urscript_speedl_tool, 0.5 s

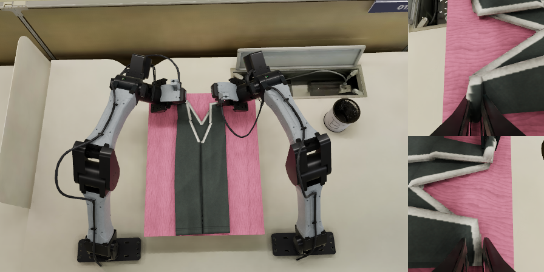R 51 996 446, -71 70 2, -13 -17 98, 16. L -85 999 451, 69 72 12, 0 16 -99, 12. Camera 1126, 0 95 31, 100 0 0

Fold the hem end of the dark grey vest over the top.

speedl(in_tool([0.026, 0.002, -0.031, -0.17, 0.01, -0.10]), a=5) # right
rq_move(255) # right
speedl(in_tool([0.027, 0.001, -0.026, 0.14, 0.01, 0.11]), a=5) # left
rq_move(255) # left
